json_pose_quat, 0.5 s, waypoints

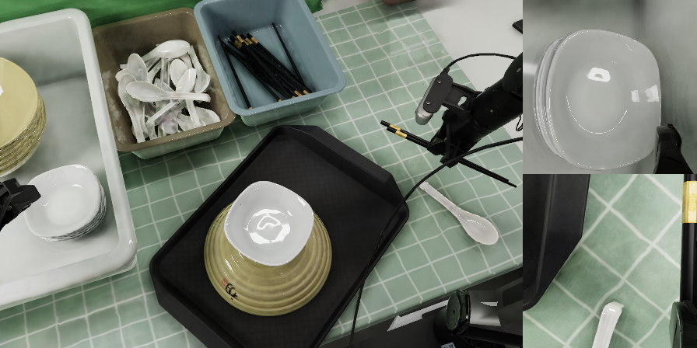R 285 -391 80, 18 17 -97, 68 -73 -1, 11. L 355 268 167, 53 -46 -71, 3 -83 56, 20. Camera 7 21 749, 43 -14 -89, -31 -95 0
{"right": {"position": [0.285, -0.391, 0.080], "rotation": [0.049, -0.923, -0.365, -0.115], "gripper": 0.011}, "left": {"position": [0.355, 0.268, 0.167], "rotation": [0.276, 0.920, 0.094, 0.261], "gripper": 0.020}}

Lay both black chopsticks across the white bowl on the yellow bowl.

{"right": {"position": [0.259, -0.189, 0.161], "rotation": [0.063, -0.929, -0.346, -0.112], "gripper": 0.000}}
